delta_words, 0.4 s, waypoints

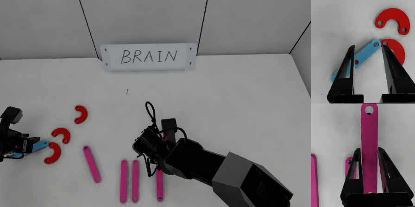R 32 788 263, -7 87 48, 99 2 11, 21. L -409 774 302, 21 83 52, 96 -7 -28, 36. Camera 847, -1 87 48, 100 1 0

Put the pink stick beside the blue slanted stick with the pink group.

R left 67 down 24 near 79 cw 3 tipright 1 close 14 L left 60 near 15 tipaway 6 cw 27 tipright 1 open 1
